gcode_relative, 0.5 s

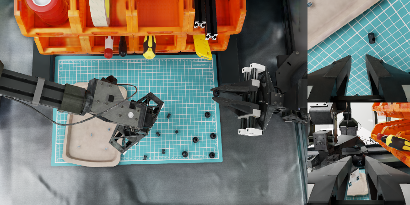R -48 -167 192, 16 96 24, 99 -16 -2, 14. L -96 11 33, 0 0 -100, 76 -65 0, 14. Camera -176 -5 800, 18 -4 -98, -3 -100 3

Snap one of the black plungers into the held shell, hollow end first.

T1 G91 G1 X0.0 Y0.0 Z0.0 A0.0 B0.0 C0.0 S0.0
T2 G91 G1 X13.1 Y0.9 Z-0.7 A0.2 B-0.1 C6.7 S15.4
